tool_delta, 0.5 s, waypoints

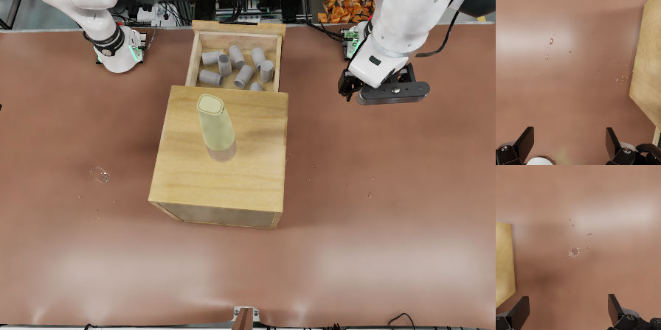R -585 544 326, 3 100 -5, -100 4 9, 89. L 272 625 397, 10 99 5, -100 10 2, 83. Camera 1046, -2 94 34, 100 2 0

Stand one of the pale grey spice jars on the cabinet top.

L468558509506506499494
